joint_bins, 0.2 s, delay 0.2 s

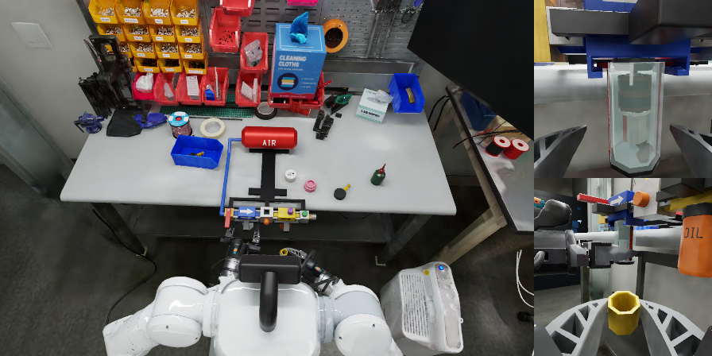R joints 58 57 -101 -97 23 -33 40, 298 -52 -76, 56 83 1, 83 -56 1, 23. L joints -77 47 144 -109 -12 -24 49, 400 95 -53, 99 -16 1, -16 -99 -1, 70. Camera -143 2 1061, 56 2 -83, 5 -100 1

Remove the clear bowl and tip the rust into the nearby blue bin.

128 128 128 128 128 128 128 1 132 134 123 130 132 128 125 94
